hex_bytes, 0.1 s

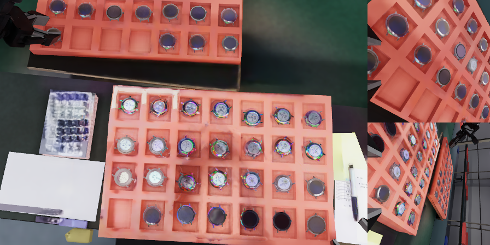R 343 792 -42, -52 29 80, 84 0 54, 69. L -338 830 446, 51 78 36, 59 -1 -81, 49. Camera 948, 0 97 24, 100 0 0

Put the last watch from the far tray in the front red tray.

8008008008008008005837E97F68178008008008C7
